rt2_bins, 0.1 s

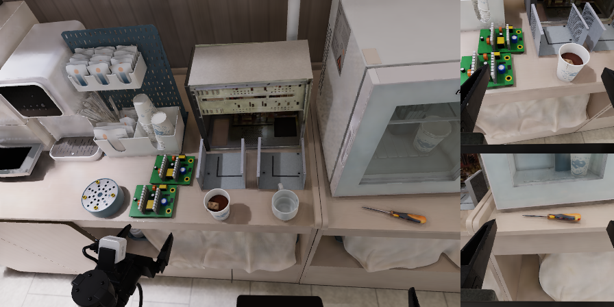R 118 -337 139, 100 -2 5, -1 -100 -8, 101. L 218 269 229, 94 -20 -26, -19 -98 4, 101. Camera 0 6 845, 56 12 -82, 4 -99 -12

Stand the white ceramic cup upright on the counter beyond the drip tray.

0 128 128 128 128 128 128 0 140 115 130 128 133 124 1
